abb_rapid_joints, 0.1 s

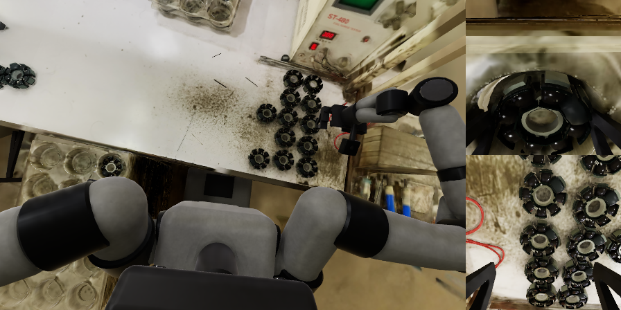R joints -33 91 -23 -116 -32 -75 -58, 380 -331 175, 0 0 -100, 0 100 0, 89. L joints -54 113 -117 -109 -26 -3 -12, 39 430 -6, 0 1 -100, -100 2 0, 83. Torso joints 589. Base. Camera 152 15 742, 15 -6 -99, 13 -99 8
T_ROB_R: MoveAbsJ [-32.8,91.0,-23.1,-116.2,-32.4,-75.0,-58.0], vmax, fine, tool0;
T_ROB_R: g_MoveTo 89.4;
T_ROB_L: MoveAbsJ [-53.8,112.8,-116.5,-108.9,-26.3,-3.5,-11.9], vmax, fine, tool0;
T_ROB_L: g_MoveTo 82.7;
Set_torso [589.2];
Set_base [0.0,0.0,0.0];

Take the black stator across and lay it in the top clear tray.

T_ROB_R: g_MoveTo 89.8;
T_ROB_L: MoveAbsJ [-53.7,112.7,-116.5,-108.9,-26.0,-3.5,-11.9], vmax, fine, tool0;
T_ROB_L: g_MoveTo 42.1;
